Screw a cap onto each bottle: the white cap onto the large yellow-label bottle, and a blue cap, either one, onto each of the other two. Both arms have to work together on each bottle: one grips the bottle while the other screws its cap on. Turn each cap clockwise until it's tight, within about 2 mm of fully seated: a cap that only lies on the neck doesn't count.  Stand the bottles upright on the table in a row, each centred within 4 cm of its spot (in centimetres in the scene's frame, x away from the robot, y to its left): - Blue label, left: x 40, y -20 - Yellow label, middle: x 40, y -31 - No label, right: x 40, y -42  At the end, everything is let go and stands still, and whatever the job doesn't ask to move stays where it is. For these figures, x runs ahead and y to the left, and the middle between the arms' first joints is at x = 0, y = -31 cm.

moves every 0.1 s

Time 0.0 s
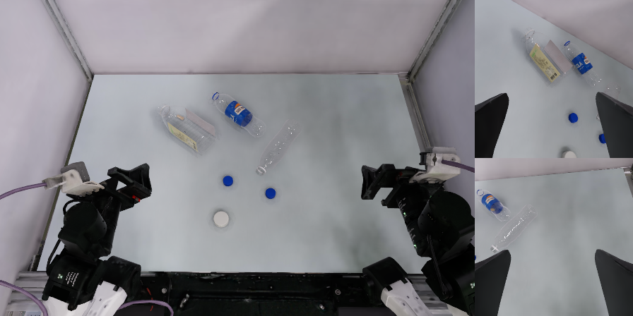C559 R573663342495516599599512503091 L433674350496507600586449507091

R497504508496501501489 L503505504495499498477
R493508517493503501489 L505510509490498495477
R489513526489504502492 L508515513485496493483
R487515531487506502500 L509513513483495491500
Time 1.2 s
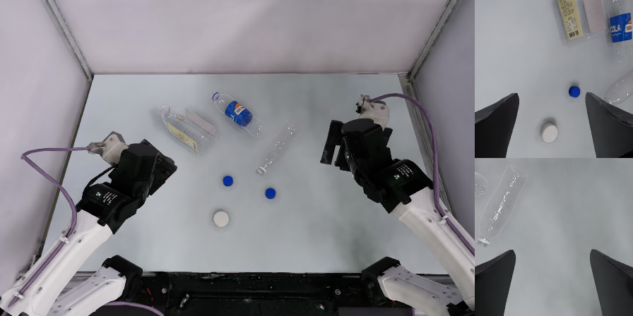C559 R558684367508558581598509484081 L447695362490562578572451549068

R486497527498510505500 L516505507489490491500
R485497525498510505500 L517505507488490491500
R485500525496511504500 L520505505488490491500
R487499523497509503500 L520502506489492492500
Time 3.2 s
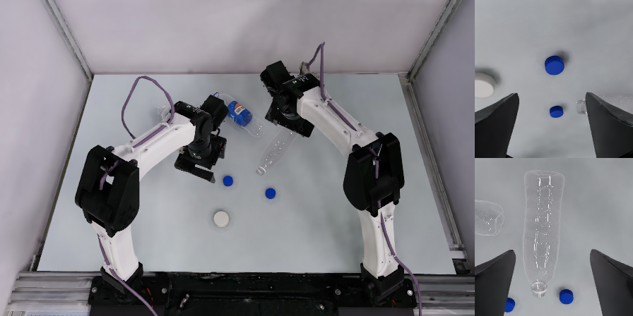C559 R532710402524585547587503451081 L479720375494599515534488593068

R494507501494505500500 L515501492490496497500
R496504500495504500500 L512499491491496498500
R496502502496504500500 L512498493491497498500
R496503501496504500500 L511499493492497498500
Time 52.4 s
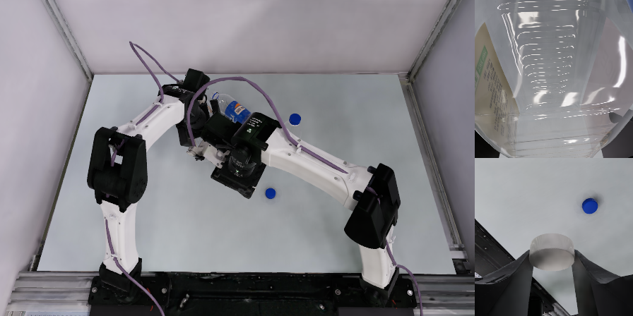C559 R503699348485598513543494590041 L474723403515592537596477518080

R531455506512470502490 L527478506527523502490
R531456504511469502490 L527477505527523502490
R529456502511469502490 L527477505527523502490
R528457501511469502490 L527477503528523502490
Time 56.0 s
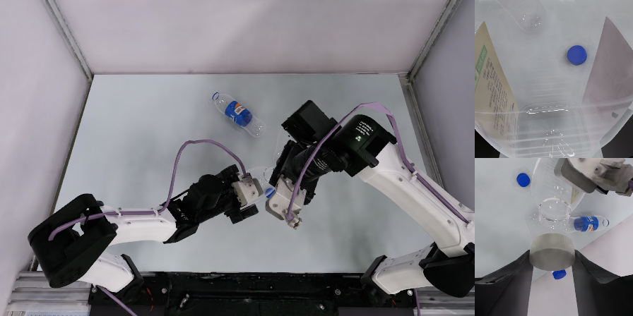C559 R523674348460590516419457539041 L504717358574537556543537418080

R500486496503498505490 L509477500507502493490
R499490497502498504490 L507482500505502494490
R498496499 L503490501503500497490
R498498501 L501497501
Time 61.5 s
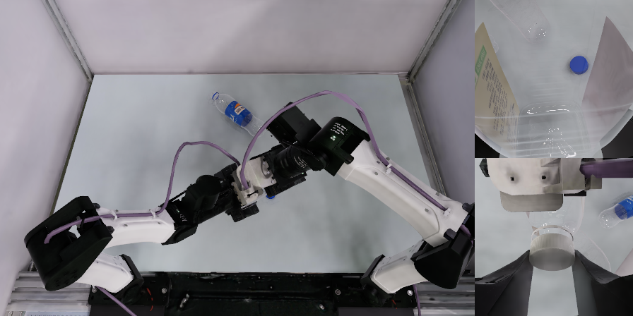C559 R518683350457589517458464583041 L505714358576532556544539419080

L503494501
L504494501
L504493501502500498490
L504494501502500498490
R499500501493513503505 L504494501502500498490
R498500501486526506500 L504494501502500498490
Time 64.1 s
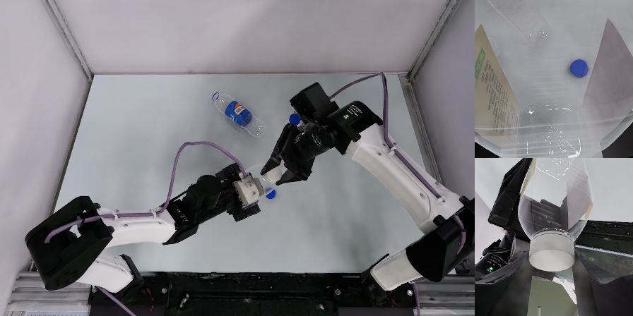C559 R514681347451586515577550461042 L506713358576531557544539419079

R512495506493518499500
R513497506496513498500 L499502501
R513498506498510497500 L499503501
R513498506498509496500 L499503501
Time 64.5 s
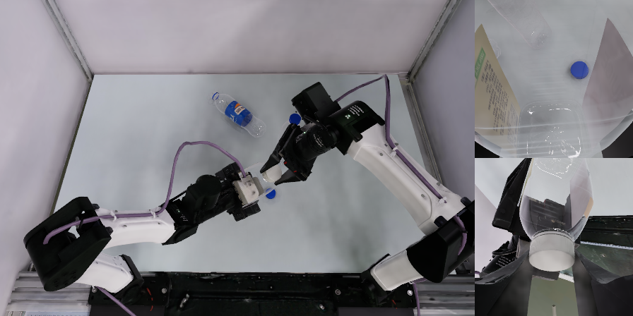C559 R513680347451586514574550454042 L506712358576530557545539419079

R513499506499509496500 L499503501
R513498506499508496500 L499503501
R513499506499508496500 L499503501
R513499506499508496500 L499503501
R513499506499508496500 L499503501
R513499506499508496500 L499502501
R513499506499508496500 L499503501
R513499506500508496500 L499502501
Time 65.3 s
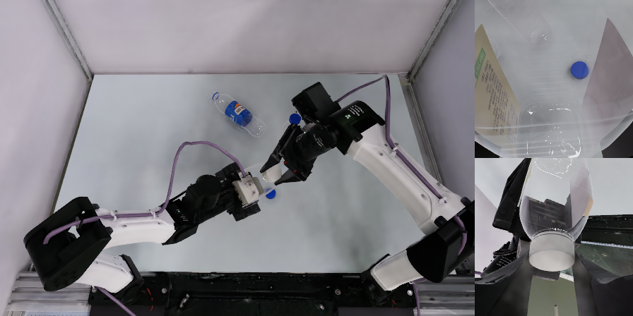C559 R513680347451586514573550453042 L506712358576530557545539419079

R513499506500507496500 L499502500
R513499506500507496519 L499502500
R513499506500507496519 L499502500
R514499505500507496515 L498504500
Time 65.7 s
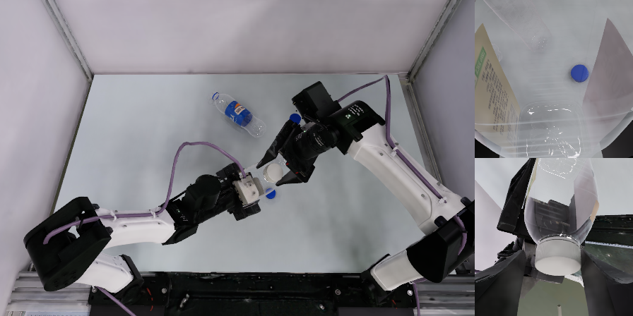C559 R513680349450585516571551451059 L508709358579526556544540419079

R515501503500506494500 L497506501
R512499498499503496500 L491518501496496506490
R507498494498501497500 L489523501494496508490
R506498493 L488523501494496508490
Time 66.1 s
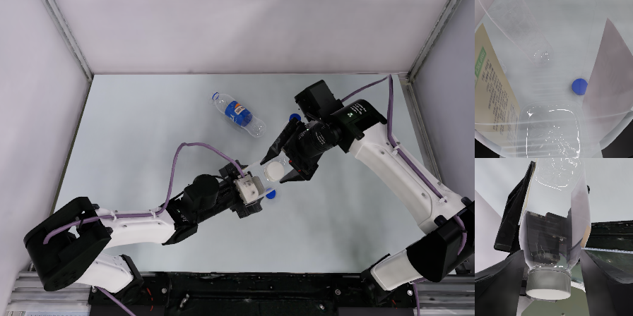C559 R515681351453586518571549449060 L509706358581521555544540420079

R508492492 L488523501494496508490
R509487491 L489522501495496508490
R514474489 L490521501495496508490
R516464488 L491519500495497507490
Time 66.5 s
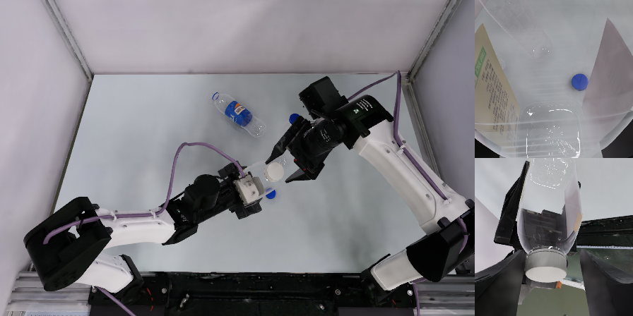C559 R519677350457588518571546446060 L508709358579525556544540420079

R519457487500497502500 L494516509494500502490
R520456484499496502500 L498511519494502496490
R515469483498495501500 L500506519495503494490
R507484484505478497500 L507496527495506488490
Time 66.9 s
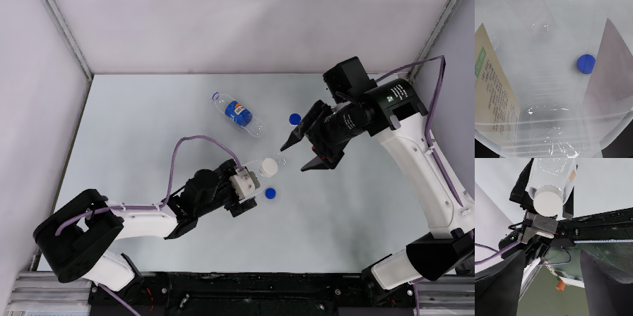C559 R526664349457587523570548448060 L504717362576533556546534418079

R499498487512461493500 L515484532496510481490
R496503491514459493500 L518478532498511480490
R494502494518453493500 L516481536498512479490
R494500493521449492500 L518481532498514478490
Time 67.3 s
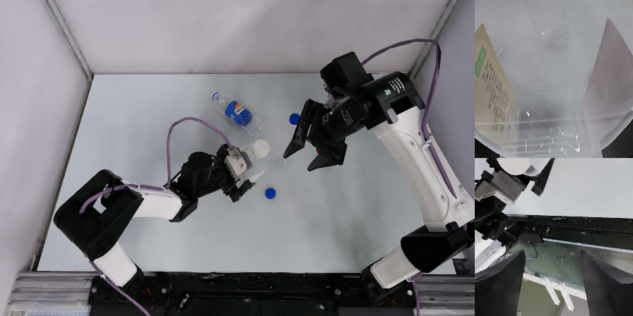C559 R527664347458589520587545479060 L505718374581527552548521415079

R493498494522450493500 L518479532499515478490
R494499496524447492500 L515482535498514478490
R495501497525444491500 L514483535498515478490
R495501498523450492500 L515483528500515480490
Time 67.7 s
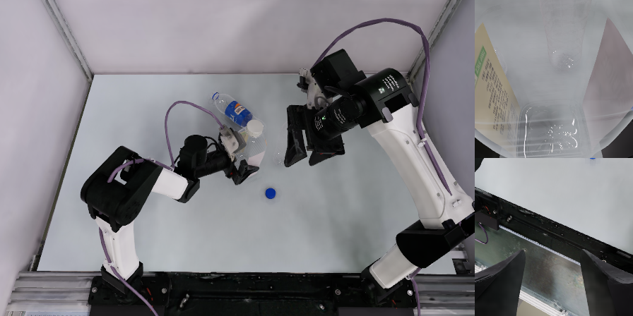C559 R528664346457589519588536529060 L507718387588515545545507411079

R494501499525446491500 L513488525500514482490
R495501499525445491500 L512491519500513484490
R494499500523450492500 L512490516501512486490
R494499501524448492500 L508496508502509490490
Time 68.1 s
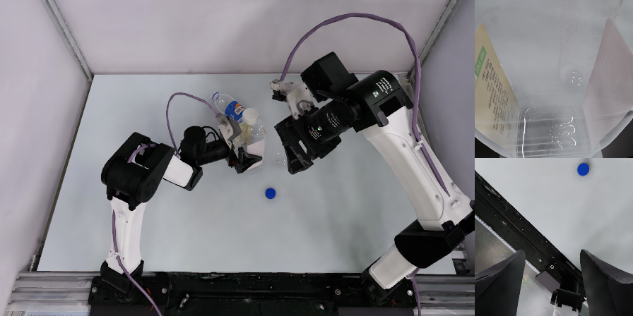C559 R529665346458589518567517572060 L510720395592505538538497408079

R494499501524449492500 L505499501503507493490
R493500500523450492500 L503501497504505495490
R493499499523450493500 L503501498505504496490
R494499499523451493500 L502501499505504497490
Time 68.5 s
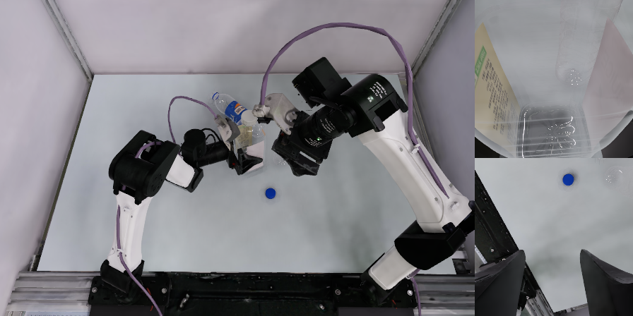C559 R529665347459590517531496595060 L510723395593502536536495407079

R494499498523451494500 L502500499505504498490
R493498499518461496500 L501500499504503498490
R491498500521456496500 L501503499503503499490
R489498501524450495500 L501506499502503499490
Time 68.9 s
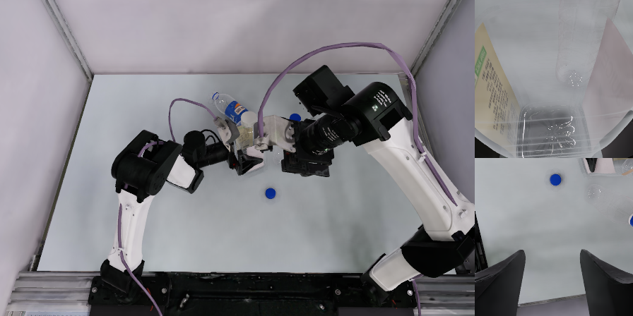C559 R531665347460590517493478597060 L511723395593499535535497407079

R489499500522453495500 L501506499502503499490
R488497500517465498500 L500506499
R487496502511478501500 L500506498
R486499502506487502500 L499506498
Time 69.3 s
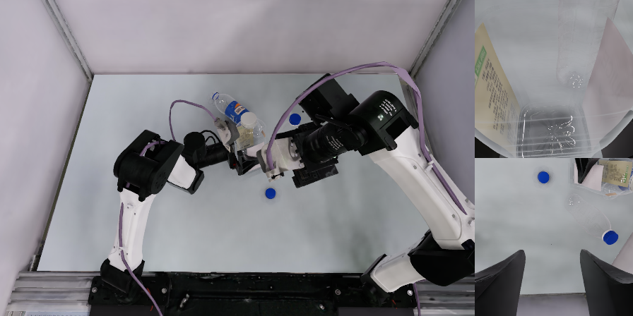C559 R531664347460590518464466587060 L511723395594498535535498406079

R486500500503491503500 L499506498
R487501499501493503500 L499506498
R487501499501494504500 L499506498
R489501498500495504500 L499506499
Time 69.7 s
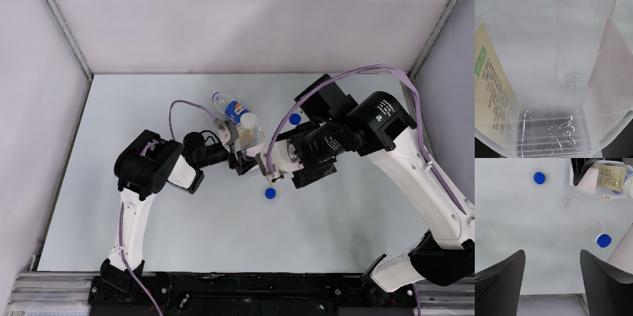C559 R530665348460590519460464584060 L511723395594497533533499406079

R491501498499497503500 L499505499
R494499497499498503500 L499505499
R497498497 L499505500
R499498498 L499505500
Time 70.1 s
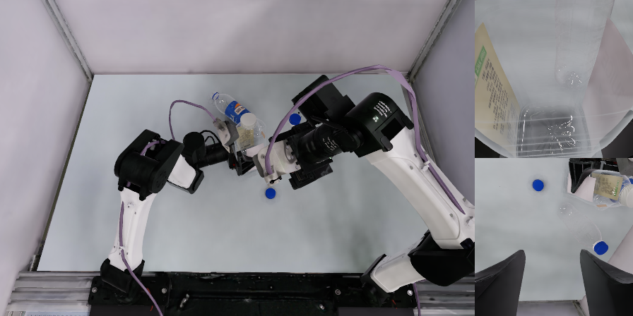C559 R528665348457589517459464583060 L511723395594497533533499405079

L499505500
L499505500
L499505500
L499504500
L499504500
L499504500
L499504500
L499504500
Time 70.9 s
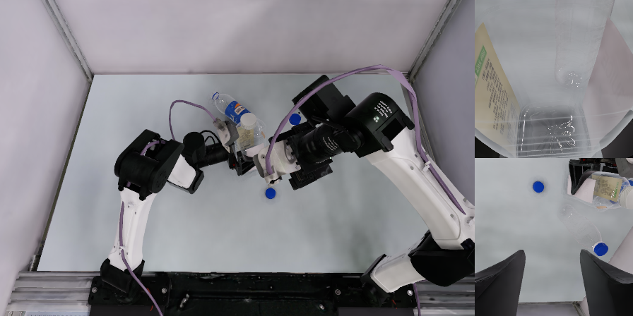C559 R527665348456588517458464583060 L511723395594497533533499405079

L499504499498499501514
L499504499498499501513
L499504499498499501512
L500496500
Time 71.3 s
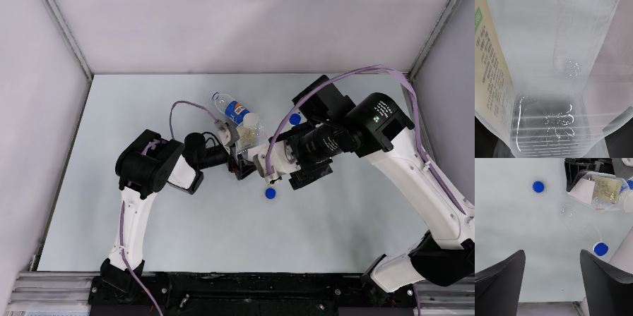C559 R527665348456588517458464583060 L510729394594502533533493406090

L502486501506500498500
L503482502507500497500
L502482501507500497500
R500502501500500499508 L493479498507500497500
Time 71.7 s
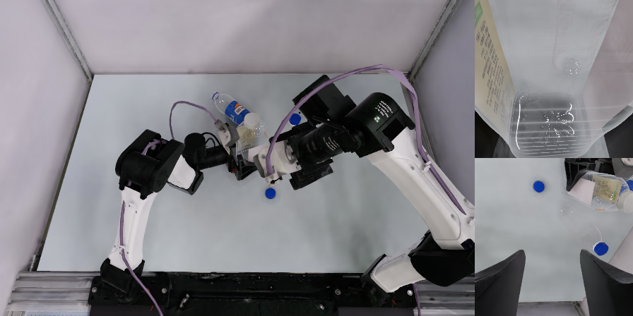C559 R528665347456588517458464583060 L510729394594502533533493406090

R500504502500500499508 L483477494506500498500
R499506502500499498507 L471473491505500498500
R499509503500498497500 L463467491506500498500
R499509503500498497500 L472469492506502498500
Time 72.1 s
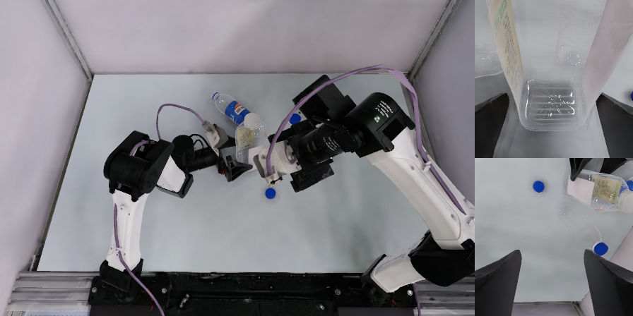C559 R528665347456588517458464583068 L501725392593502537537494407090

R499512504500498497500 L474469489505504498500
R498515505499498496500 L475469486504505499500
R498517505499498496500 L476472485503505499500
R497518507499497495500 L473468486503504499500
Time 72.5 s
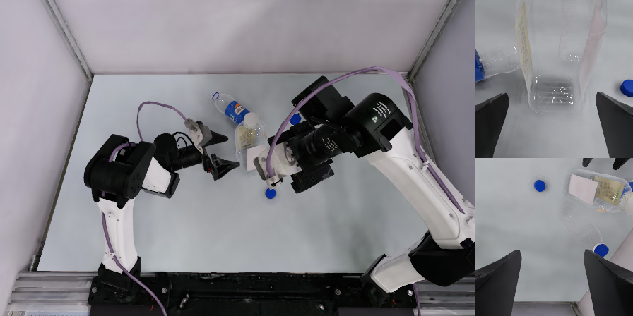C559 R528666347458589515455465582068 L492716390593498537537497407090

R496522509499497494500 L474468485502504500500
R495524511499496494500 L475473485496502500489
R494528512499496493500 L475474489493499500489
R494529513499495492500 L479480496488495499492
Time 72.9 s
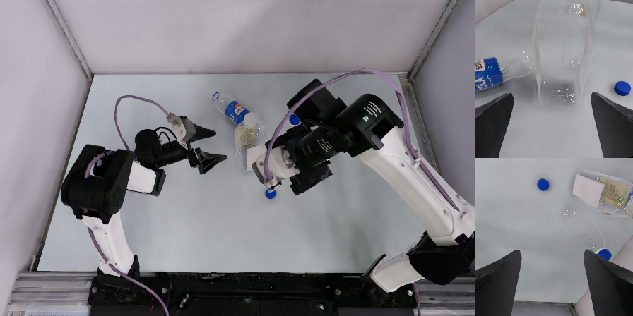C559 R528670348461591513451467581068 L484706388592496539539500408080

R493529513499495492500 L482488499483493498500
R493530513499495492500 L485495504478489498500
R494531513499494492500 L486498508475486497500
R494533512499494492500 L487500514474483497500
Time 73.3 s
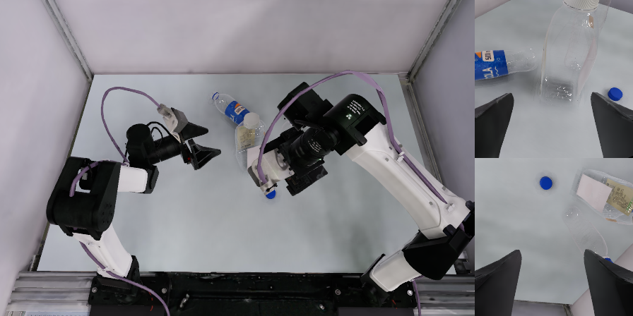C559 R527675350465593510446471579068 L479701389588501547546486413080

R494532512500493492500 L488500519473481496500
R494533512500493492500 L489501524474479496500
R494533512500493492500 L492498528475479496500
R494534512499493492500 L495497529476479497500
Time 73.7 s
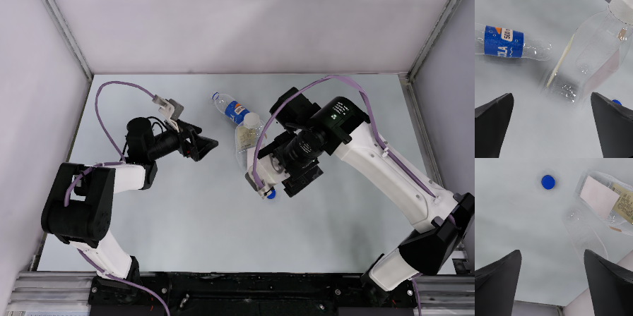C559 R526682353470595508440475576068 L476703395578511562561466429080

R494535511499493491500 L497497529476479497500
R495535511499493491500 L501498527476479497500
R496536510499493491500 L503500526476479496500
R496536510499493491500 L504503527477479496500
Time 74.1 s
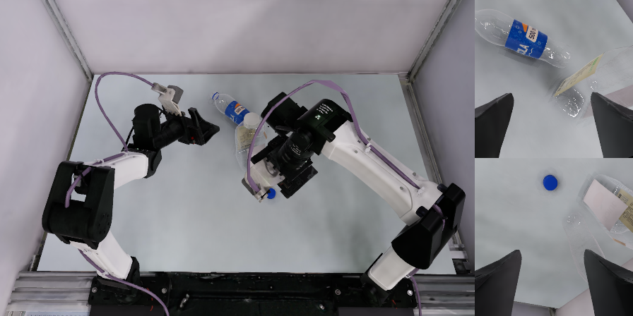C559 R525688355475597506434479572068 L475702403566521572572454447080

R496536510499493491500 L505506528477479497500
R496536510499492491500 L506512529475479497500
R497537509499492491500 L506517528474479497500
R498537508499492491500 L507519526474479497500
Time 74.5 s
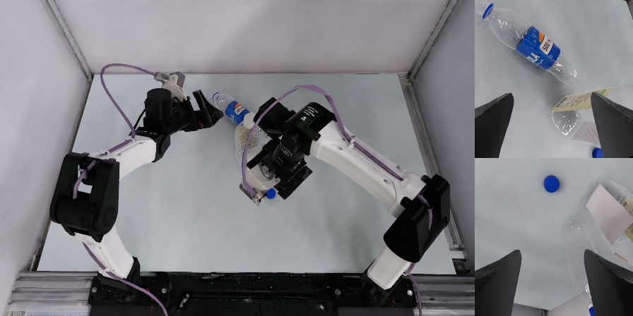C559 R524696358481598503428484568068 L476702413551535578578443474080

R499537507499492491500 L507518524475478497500
R499536507499492491500 L508518523475478497500
R499537507499493490500 L508518522475478498500
R499537507498493490500 L508519521475478498500
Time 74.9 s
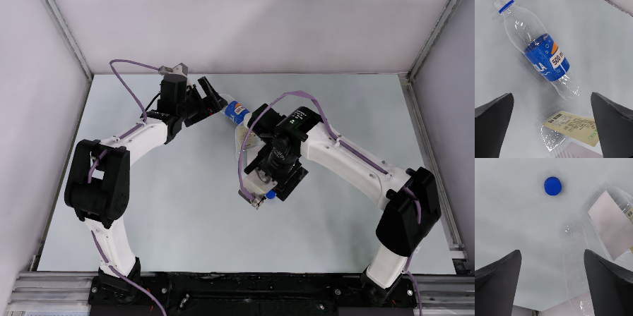C559 R523702360486599502423488563068 L479705422537550578579439502080

R500537506498493490500 L508521519475478498500
R501537506498493490500 L508523515475478498500
R502535504498493491500 L508523512476478498500
R503529502499494492500 L505520505481483499500
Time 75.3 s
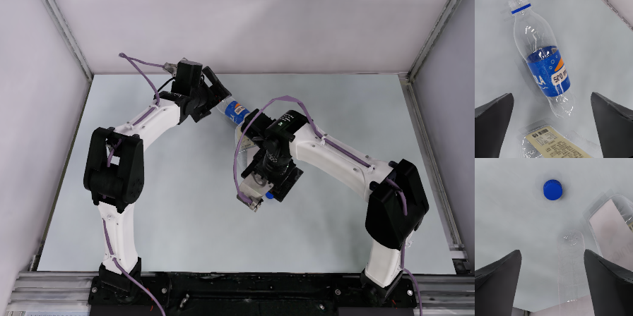C559 R522709363492600501419493559068 L481709429524563573574439528080

R503527501498494493500 L505519502482484499500
R503526501498495493500 L504517501484486499500
R503526501498495493500 L506514504485486499500
R504525500498496493500 L506513501488489500500
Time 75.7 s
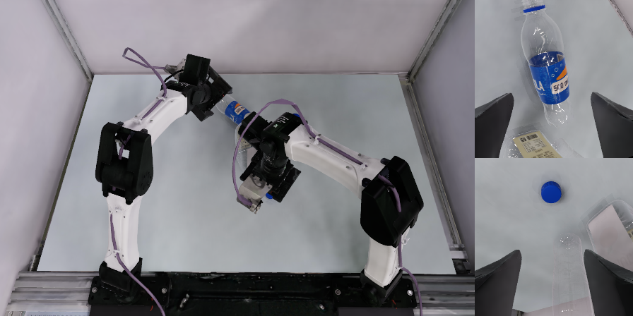C559 R521713364494600501417495555068 L481712432516572568568442545080

R505524499498497493500 L505514498488490500500
R505523498498497493500 L505513497488490500500
R505525498498497492500 L506512500488489500500
R506526498497496492500 L506513500488489500500
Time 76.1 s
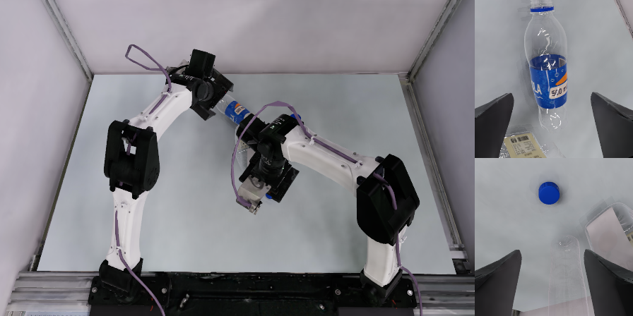C559 R520715365496600501416496554068 L482714434511577563563445556080

R506523497497497493500 L505513497490491501500
R506520496497497494500 L503512493492494501500
R507517496498498495500 L502509492494497502500
R507516495498499495500 L503505494496498502500
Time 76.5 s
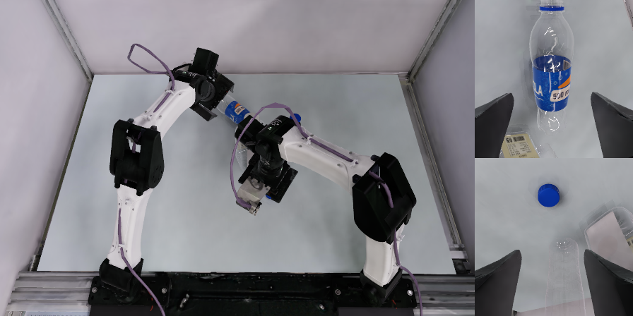C559 R520717365497600501415497552068 L482716434508580559559449562080

R507516495498499495500 L504504496497499502500
R507514495498499495500 L504503497
R506512496498499495500 L504504497
R503509498498499497500 L503504497
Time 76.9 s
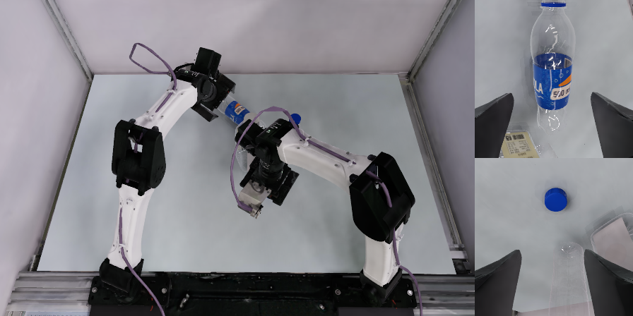C559 R522719364501600500414501552068 L483716433507581558559450563080

R502505499 L500503499
R501502499
hold
L499499501
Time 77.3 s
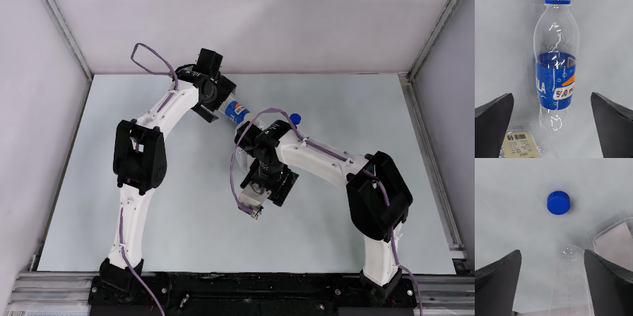C559 R522721364502600499414502551068 L483717433506582557560451564080

L500498501
L499499501
L500499501
L500499501
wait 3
R500510499 L512508499496504495500
R500522498 L524518497492508490500
R500522498 L524518496491509490500
R497526500 L530527491487511488500
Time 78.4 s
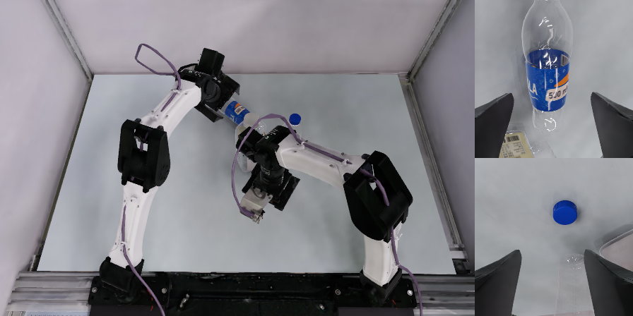C559 R523725363503600498414503551068 L487720434513583554560450563080

R493526504 L532528487485512487500
R493524504 L529520489488511488500
R494525502 L527520486487511488500
R494521502 L524518484487510490500
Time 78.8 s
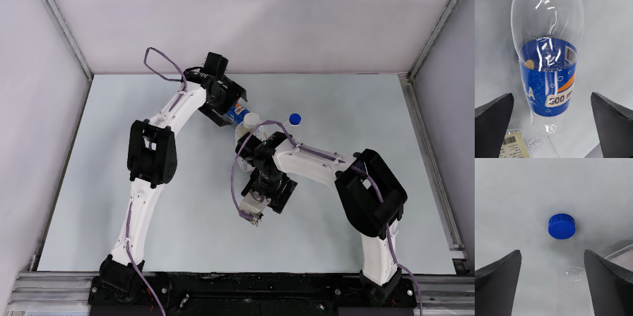C559 R523731364502600498414503551068 L493727434523586546560450563080

R495520501 L524515486489510490500
R496519500 L521514485489509491500
R496517501 L517515485490508493500
R495514501 L515512488492506494500
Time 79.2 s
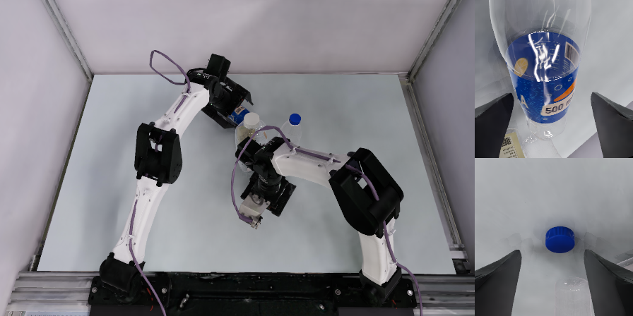C559 R522736364502600499414502551068 L499731433532587538559450563080

R495513502 L513510489494505495500
R496513501 L512509490494505496500
R497513500 L513508492495505496500
R497513500 L513509493495505496500
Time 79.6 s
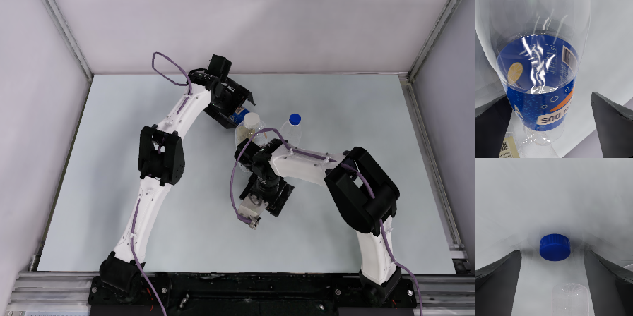C559 R521739365501600499414502551068 L500733434535586537559449563080

R498510500 L511511489494504497500
R498508499 L509508487494504498500
R499506499 L508504487495504498500
R499506499 L508503488496504498500
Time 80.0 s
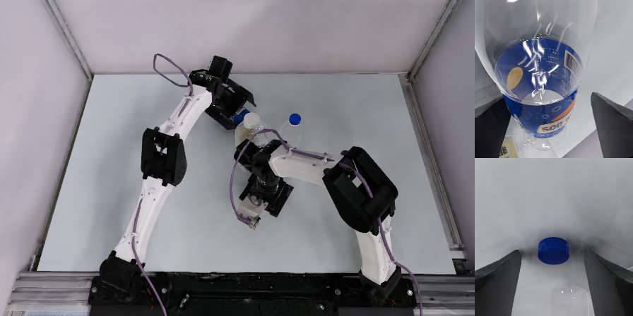C559 R521740365501600499414502551068 L501734434536586535559450563080

R499506499 L507504488496504498500
R499506498 L507504489496504498500
R499506499 L506504489496503498500
R499506498 L505503492497503499500
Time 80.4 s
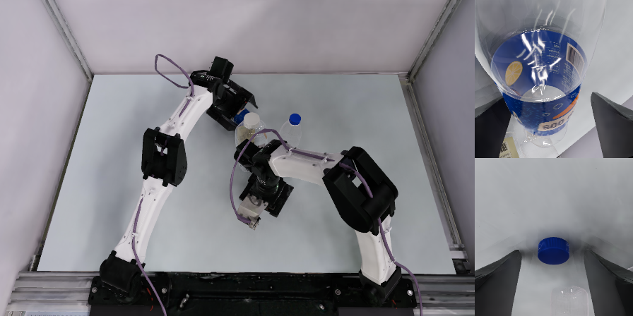C559 R521740365501600499414502551068 L503735432537587533559450563080

R499506498 L502503494
R500506498 L500502497
R500506498 L499502499
R500506497 L499502500
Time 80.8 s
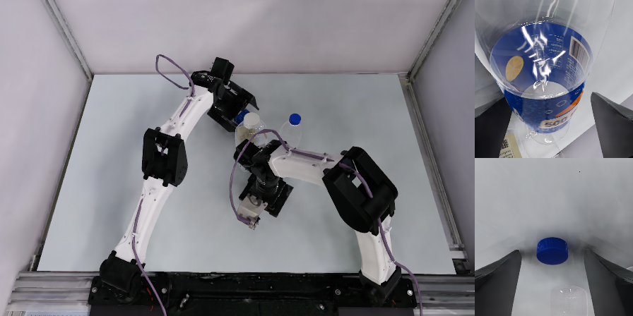C559 R521740365501600500414501551068 L503735431539587531560451563080

R500505497 L499502501
R501505497 L499502501
R501505497 L499502501
R500505497 L499502501
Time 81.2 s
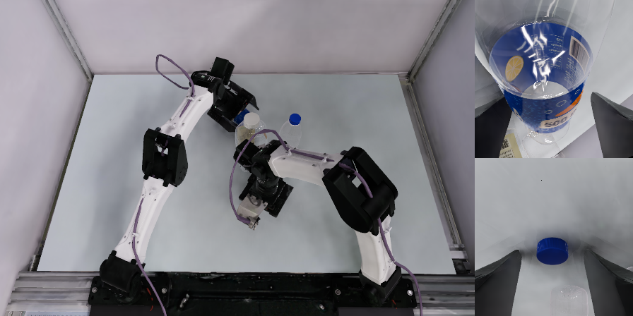C559 R521740365501600500414501551068 L503735431539587531560451563080

R500505497 L499502501
R500505497 L499502501
R501505497
R500505498
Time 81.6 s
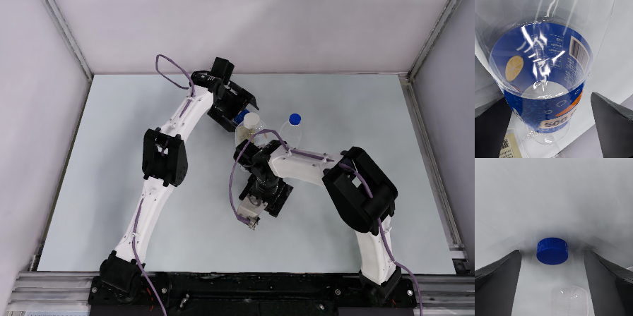C559 R521740365501600500414501551068 L503735431539587531560451563080

R501505497499500499460 L499501501500499500460
R501505497499500499460 L499501501500499500460
R501505497498500499460 L499500501500499500460
R502505497497500499469 L499498501501499500460
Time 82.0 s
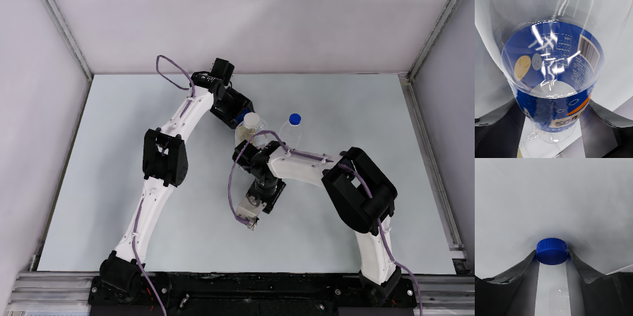C559 R520740366501600502414500551029 L503736431539587530560451563050

R502505497497500499472 L499498501501499500460
R502505497497500500472 L499497501501499500460
R502505497497500500472 L499497500
R502498497 L493491500
